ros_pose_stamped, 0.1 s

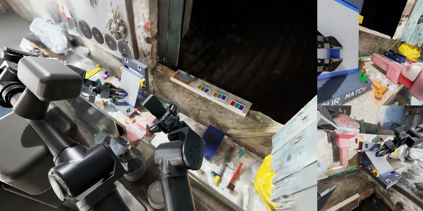R 334 -180 244, 32 73 -60, 92 -11 36, 107. L 400 142 95, 58 -77 -27, -42 0 -91, 20. Camera 12 -461 824, 48 41 -77, 65 -76 0
right_pose: {position: {x: 0.3336, y: -0.1801, z: 0.2440}, orientation: {x: -0.614, y: -0.651, z: -0.420, w: 0.148}}
right_gripper: {position: 0.1066}
left_pose: {position: {x: 0.3996, y: 0.1424, z: 0.0947}, orientation: {x: -0.379, y: 0.701, z: -0.597, w: 0.091}}
left_gripper: {position: 0.0201}

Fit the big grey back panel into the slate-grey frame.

right_pose: {position: {x: 0.3338, y: -0.1802, z: 0.2441}, orientation: {x: -0.615, y: -0.651, z: -0.420, w: 0.148}}
left_pose: {position: {x: 0.4047, y: 0.1428, z: 0.0966}, orientation: {x: -0.378, y: 0.701, z: -0.598, w: 0.093}}
left_gripper: {position: 0.0043}
